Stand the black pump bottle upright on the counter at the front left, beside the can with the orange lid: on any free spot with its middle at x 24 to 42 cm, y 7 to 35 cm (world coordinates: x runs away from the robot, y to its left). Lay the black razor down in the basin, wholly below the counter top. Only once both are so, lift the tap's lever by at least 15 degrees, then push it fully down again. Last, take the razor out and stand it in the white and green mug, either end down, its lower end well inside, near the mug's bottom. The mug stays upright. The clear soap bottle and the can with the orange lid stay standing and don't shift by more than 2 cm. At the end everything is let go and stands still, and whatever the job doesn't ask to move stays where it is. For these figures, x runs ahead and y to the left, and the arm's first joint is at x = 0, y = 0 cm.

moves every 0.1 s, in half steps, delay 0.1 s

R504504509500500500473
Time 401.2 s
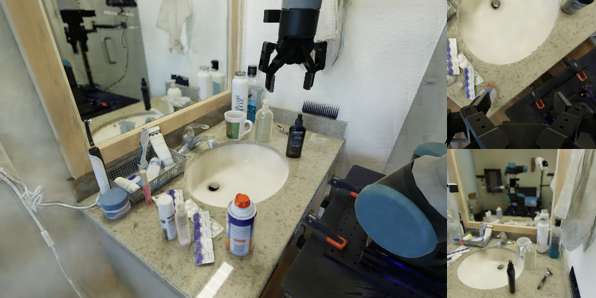C531 R535540382499600498597501523085

R510510518500498500473
R522524543500496500474
R532536562500492500489
R545550587500490500500
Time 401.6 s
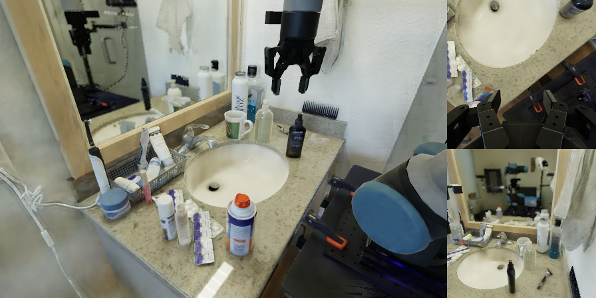C531 R537542387499600499597501524058

R551556598499490498500
R556562604499490498500
R555562603499490498500
R555564603500488500500
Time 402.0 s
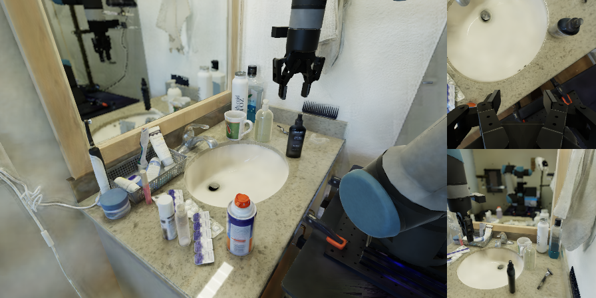C531 R546551406499600499595501531058

R555564603499488498500
R556564604499488498500
R555562603499490498500
R551554591500490500500
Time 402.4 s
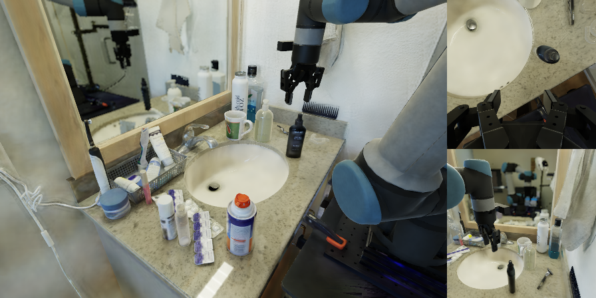C531 R556562425500600500593500538058

R544546579500492500500
R529532555500494500500
R520522537
R509512516
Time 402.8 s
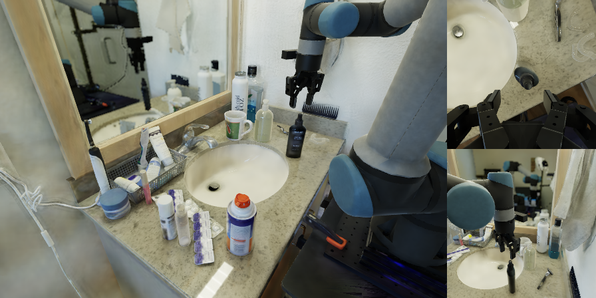C531 R563569439500600501591500542058

R504506505
hold
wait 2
R502512499
R502520499
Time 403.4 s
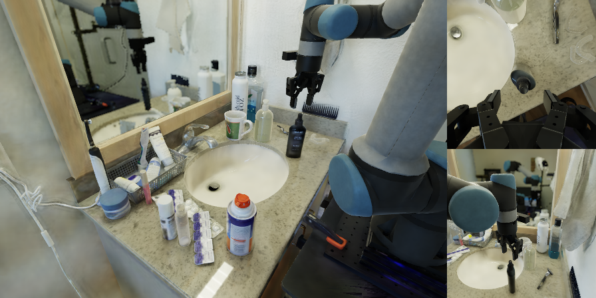C531 R564570440500600501591500542058

R504546498
R503564497
R505568496
R505558496
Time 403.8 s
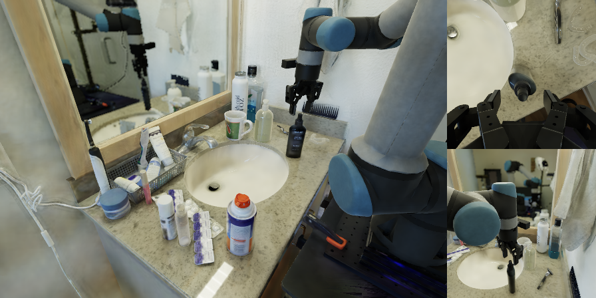C531 R564578441500600501591500542058

R503540497
R502530495
R500516496
R502510495
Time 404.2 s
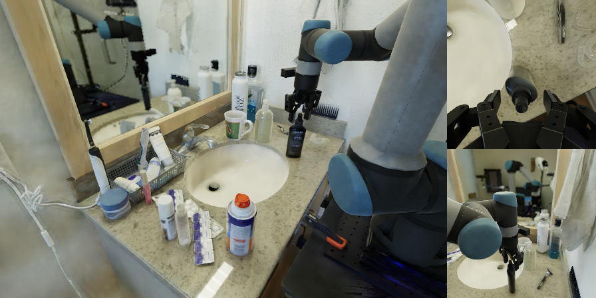C531 R565584441500600501591500542058

R500506496
R500506496
R500504496
R500504496
R501504497
hold
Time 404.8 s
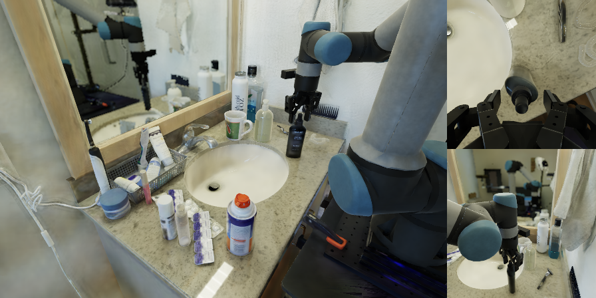C531 R565585440500600501591500542058

hold
hold
hold
R500500500500498500460
R500500500500498500460
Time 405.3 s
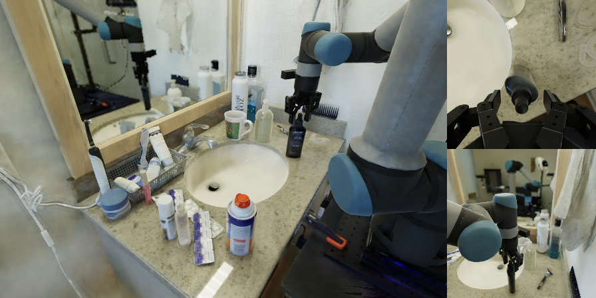C531 R565585440500600500591500542058

R500500500500500500460
R500500500500500500460
R500500500500500500473
R500500500500500500474
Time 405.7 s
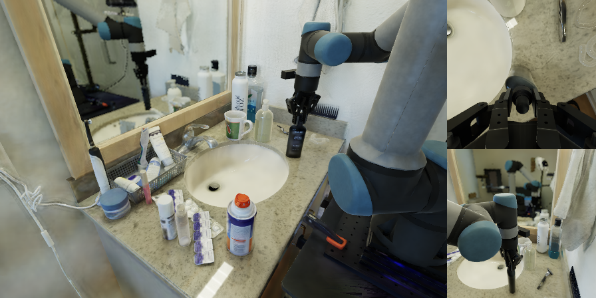C531 R565585440500600500591500543026

R500500500500500500474
hold
hold
hold
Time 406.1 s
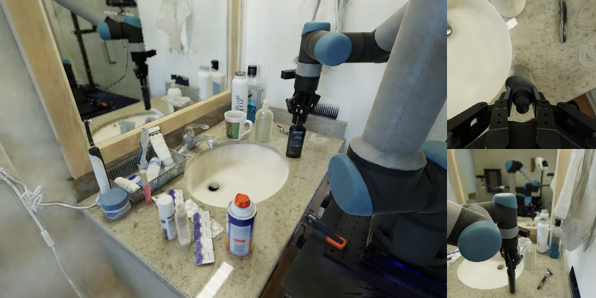C531 R565585440500600500590500543026

hold
R500490500
R500482500
R494466492
R489454485
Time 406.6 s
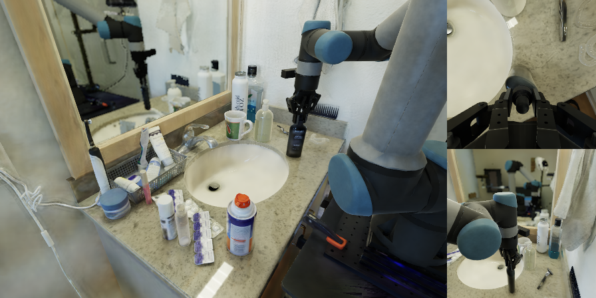C531 R565584439500600500590500543026

R488456481
R489468485
R492484492
R497490497
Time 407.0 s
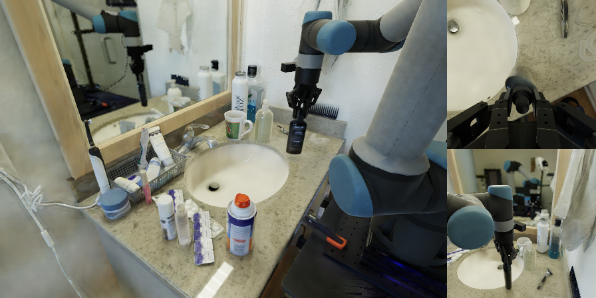C531 R563578436500600500590500543026

R498494501
R499494503
R499494503
R501494502
R501496502
hold
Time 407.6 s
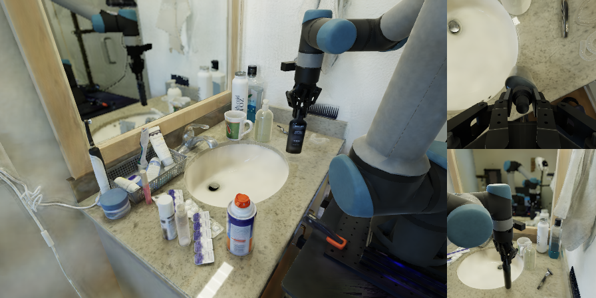C531 R563577436500600500590500543026

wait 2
R494498490
R488498477
R470500443
R459500417498498501490
R445500389498496501490
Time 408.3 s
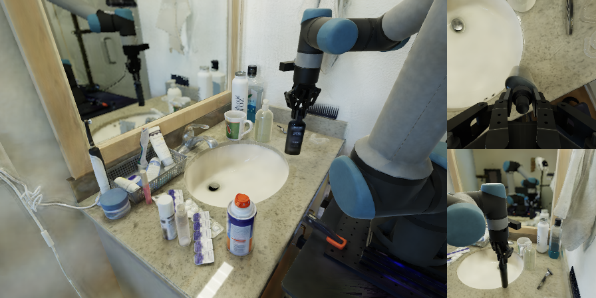C531 R560577430500600501590500543026

R441500377500494500490
R435502369
R437502368499496498490
R437502368
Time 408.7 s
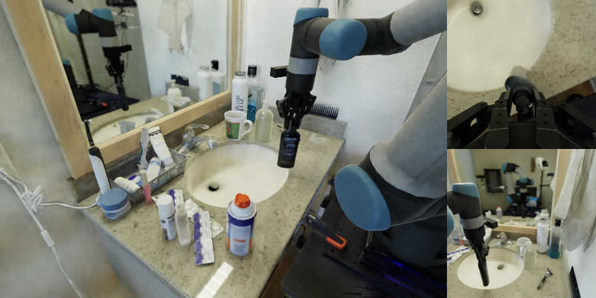C531 R549576408500600501589500545026

R439502367497496499490
R437502370498496501490
R439502369500494500490
R438502372
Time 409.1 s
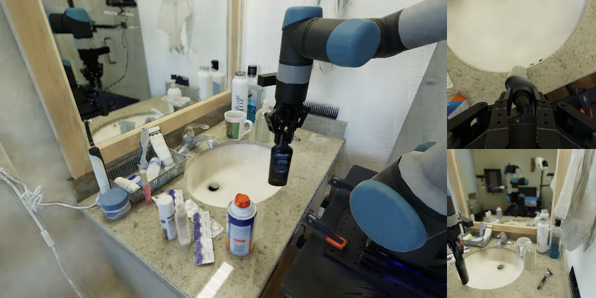C531 R537576385500600500588500548026

R441502373499496498490
R452514394
R461524412498496501490
R477538449
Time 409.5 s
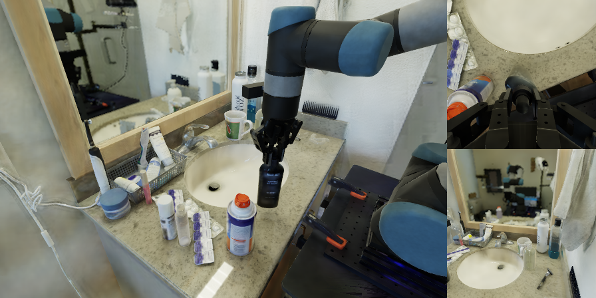C531 R526576364500600500587500550026

R487544469
R497540488
R499530492
R501518497
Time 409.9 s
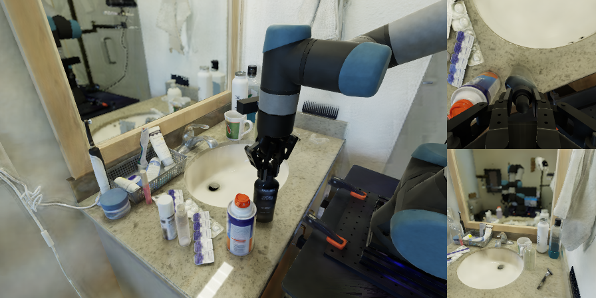C531 R524583359499600500586501551026

R503512497
R503506497
R503506497
R501504497
R501504497
hold
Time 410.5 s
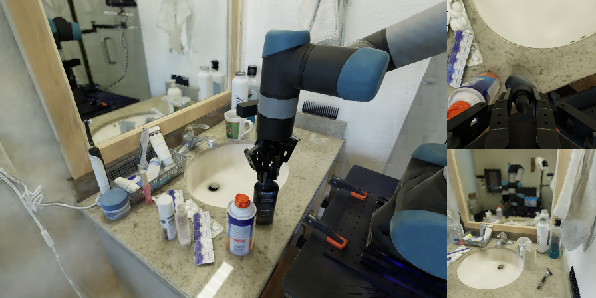C531 R524584358499600500586501551026

hold
hold
R502502499499500498523
R502502499499500498523
R500500500500500500523
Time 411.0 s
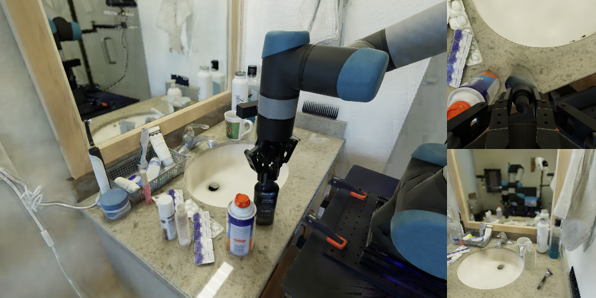C531 R524585358500600500586500551030

R498498501500500500516
hold
hold
hold
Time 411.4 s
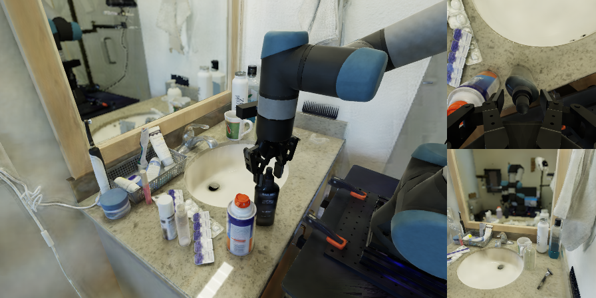C531 R524585358500600499586500551049

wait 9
R500488500
R500474500
R500444500
R501424502
